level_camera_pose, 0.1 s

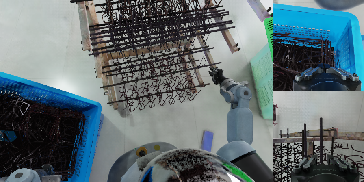R 459 897 507, -10 59 80, 13 81 -58, 25. L -383 842 -69, -16 99 4, 0 5 -100, 4. Camera 1389, 0 93 38, 100 0 0
R615724377490559580513581442025 L404710233484599504500505400004

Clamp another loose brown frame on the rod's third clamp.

R615724377491559580513581442026 L402705238488599505497504400000
